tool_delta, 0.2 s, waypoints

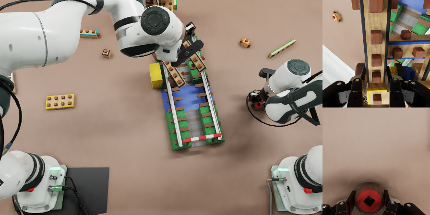R 439 1023 396, 1 100 1, 96 0 -28, 52. L 74 758 558, 27 85 46, -78 47 -41, 32. Camera 1035, -1 94 35, 100 1 0

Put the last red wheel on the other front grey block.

R499503498499500500460 L500500500500500500469
